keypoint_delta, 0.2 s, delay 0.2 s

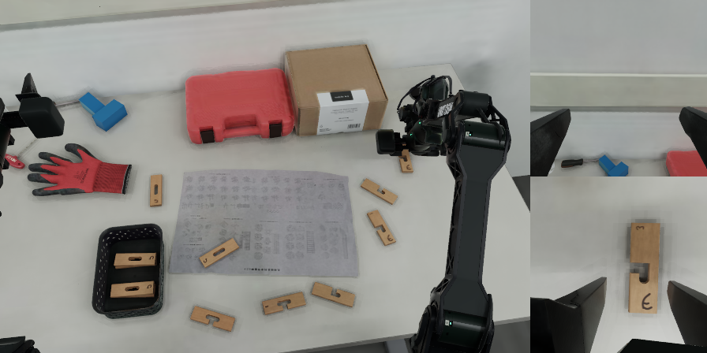R 359 898 689, 0 94 33, 100 0 0, 47. L -388 462 477, -13 -2 99, 99 -2 13, 80. Camera 949, 0 83 56, 100 0 0

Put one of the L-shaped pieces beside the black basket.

R510500499503499499494499500
